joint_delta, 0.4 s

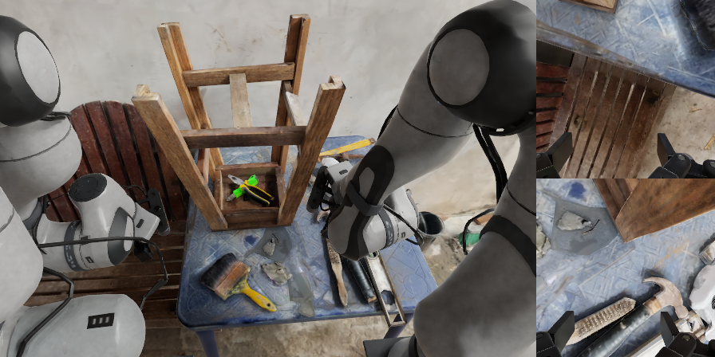R joints 12 14 2 -166 -4 201 -48, 401 -187 162, 34 12 -93, 86 -43 26, 87. L joints 9 16 -3 -167 3 199 75, 387 335 135, 27 0 -96, -92 -31 -25, 88. Camera -138 22 922, 68 -5 -73, -8 -100 -1

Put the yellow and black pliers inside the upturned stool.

R499506501501498511487501 L500500500500500500500501
